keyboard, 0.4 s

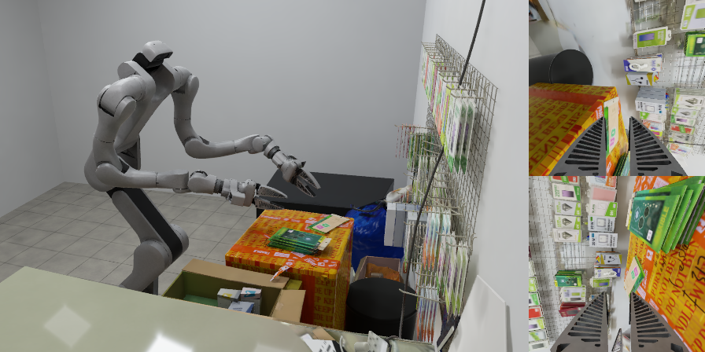R 69 749 1761, 97 25 -1, -25 97 1, 38. L 213 768 1929, 64 43 -63, 32 -90 -29, 38. Camera 855, 0 34 94, 100 0 0

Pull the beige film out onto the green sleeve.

esc
